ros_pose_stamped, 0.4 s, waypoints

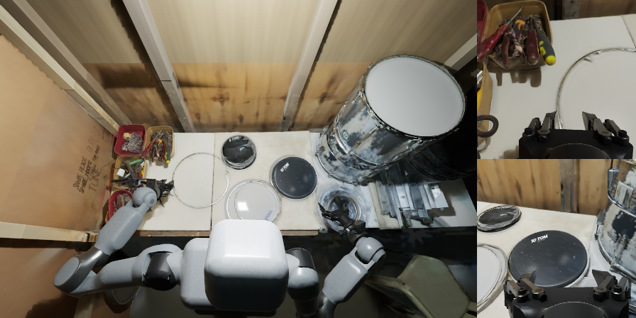R 297 -449 183, 75 31 -59, 37 -93 -2, 89. L 398 370 109, 54 -7 -84, -9 -100 2, 42. Camera 59 -26 1381, 35 2 -94, 3 -100 -1
right_pose: {position: {x: 0.2967, y: -0.4490, z: 0.1834}, orientation: {x: -0.877, y: -0.163, z: -0.443, w: 0.092}}
right_gripper: {position: 0.0894}
left_pose: {position: {x: 0.3981, y: 0.3701, z: 0.1089}, orientation: {x: 0.958, y: -0.042, z: 0.282, w: 0.022}}
left_gripper: {position: 0.0424}

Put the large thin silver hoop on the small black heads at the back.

left_pose: {position: {x: 0.4374, y: 0.3901, z: 0.0447}, orientation: {x: 0.976, y: -0.016, z: 0.217, w: 0.001}}
left_gripper: {position: 0.0259}
